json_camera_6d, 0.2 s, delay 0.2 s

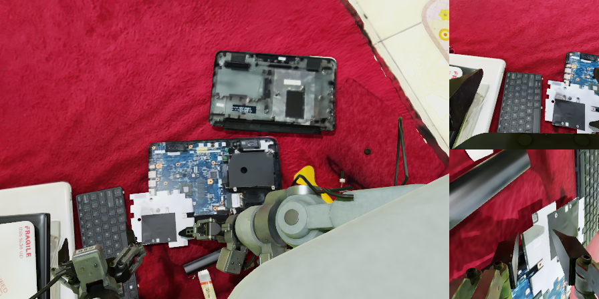R -72 172 1165, -71 17 69, -71 -19 -68, 34. L -214 136 964, -22 -61 76, 96 -27 6, 101. Camera 1192, 0 -26 -97
{"right": {"position": [-0.072, 0.172, 1.165], "rotation": [-0.018, 0.967, -0.254, -0.707, -0.192, -0.680], "gripper": 0.034}, "left": {"position": [-0.214, 0.136, 0.964], "rotation": [-0.167, -0.747, -0.643, 0.961, -0.270, 0.065], "gripper": 0.101}}

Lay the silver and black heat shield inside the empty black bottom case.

{"right": {"position": [-0.073, 0.173, 1.165], "rotation": [-0.018, 0.967, -0.255, -0.708, -0.192, -0.680], "gripper": 0.000}, "left": {"position": [-0.214, 0.136, 0.964], "rotation": [-0.167, -0.747, -0.643, 0.961, -0.270, 0.065], "gripper": 0.101}}
